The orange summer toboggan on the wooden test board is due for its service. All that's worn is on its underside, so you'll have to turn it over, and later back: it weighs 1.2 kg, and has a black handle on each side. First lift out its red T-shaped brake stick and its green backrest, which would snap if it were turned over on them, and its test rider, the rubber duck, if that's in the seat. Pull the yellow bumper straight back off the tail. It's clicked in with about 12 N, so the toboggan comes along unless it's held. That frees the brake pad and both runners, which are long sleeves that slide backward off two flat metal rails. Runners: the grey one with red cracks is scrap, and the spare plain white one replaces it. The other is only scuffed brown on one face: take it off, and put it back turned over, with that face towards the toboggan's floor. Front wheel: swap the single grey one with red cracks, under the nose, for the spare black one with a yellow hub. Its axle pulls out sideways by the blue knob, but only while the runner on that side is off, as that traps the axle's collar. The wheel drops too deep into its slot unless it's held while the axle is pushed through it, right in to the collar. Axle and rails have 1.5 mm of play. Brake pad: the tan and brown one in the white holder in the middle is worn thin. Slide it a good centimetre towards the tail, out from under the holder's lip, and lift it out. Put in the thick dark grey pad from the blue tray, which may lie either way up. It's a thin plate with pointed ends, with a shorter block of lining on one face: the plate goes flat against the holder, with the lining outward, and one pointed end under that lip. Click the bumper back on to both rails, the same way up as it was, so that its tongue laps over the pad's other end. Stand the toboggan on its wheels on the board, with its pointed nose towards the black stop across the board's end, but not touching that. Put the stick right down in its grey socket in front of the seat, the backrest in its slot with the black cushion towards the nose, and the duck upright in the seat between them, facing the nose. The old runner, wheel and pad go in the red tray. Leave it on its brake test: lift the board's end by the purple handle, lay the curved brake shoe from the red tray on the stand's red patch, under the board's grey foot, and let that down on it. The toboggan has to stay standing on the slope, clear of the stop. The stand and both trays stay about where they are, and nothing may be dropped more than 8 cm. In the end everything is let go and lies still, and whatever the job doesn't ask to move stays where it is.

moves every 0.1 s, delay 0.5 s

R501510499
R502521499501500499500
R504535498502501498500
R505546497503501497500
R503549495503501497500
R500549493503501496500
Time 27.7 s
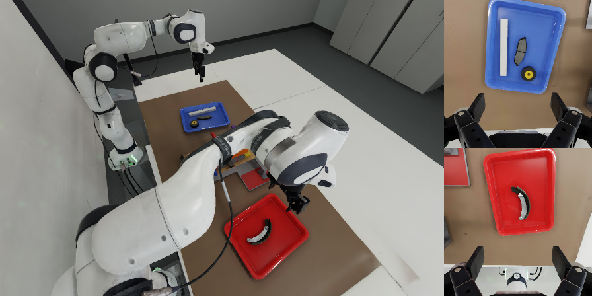C553 R549652303492599493545498411087e450601255 L469661501495600496540498408087e369604445

R498548492504501496500
R497544491504501496500
R495531491503501497500
R494525492503501497500
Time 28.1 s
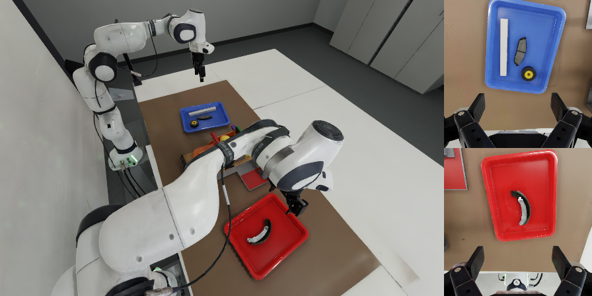C553 R552662304493600494545498411087e450601255 L469661501495600496540498408087e369604445

R495521494504501497500
R496519494504501496500
R496518494504501497500
R495515495503501497500
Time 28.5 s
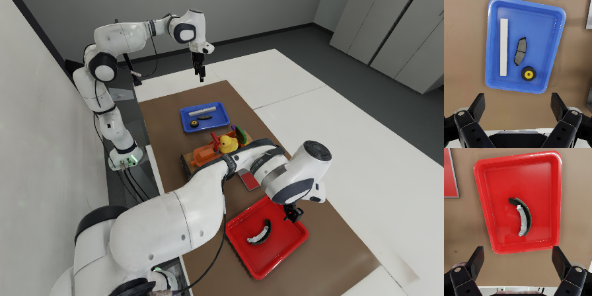C553 R554677303495600495544498410087e450601254 L469661501495600496540498408087e369604445

R495508495503501498500
R495505496503501498500
R495504496503501498500
R496505496503501498500
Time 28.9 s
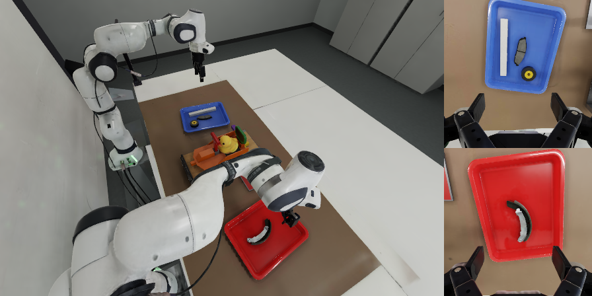C553 R555685303497600496543498410087e449601254 L469661501495600496540498408087e369604445

R496506496503501498500
R496507496503501498500
R496505496503501498500
R496502497503501499500
